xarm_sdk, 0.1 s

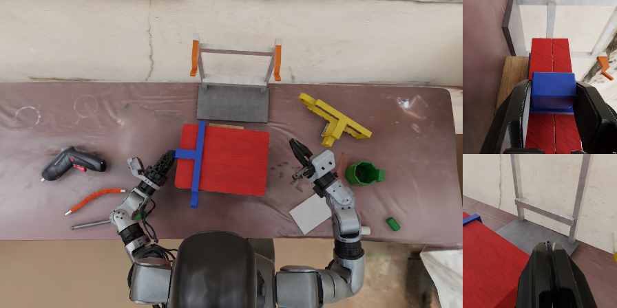R 309 -163 201, 79 60 -16, 60 -80 -3, 0. L 288 167 79, 84 -54 0, 0 -1 100, 32. Camera 158 2 860, 17 -1 -98, 4 -100 2
right.set_servo_cartesian([309.3, -163.4, 200.6, -170.8, -80.4, 27.8])
right.set_gripper_position(0)
left.set_servo_cartesian([287.8, 167.1, 78.9, 90.1, -0.7, 57.5])
left.set_gripper_position(332)

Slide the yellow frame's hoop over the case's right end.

right.set_servo_cartesian([310.5, -185.7, 179.4, -158.3, -75.1, 6.2])
left.set_servo_cartesian([288.0, 167.3, 78.9, 90.1, -0.7, 57.4])
left.set_gripper_position(0)
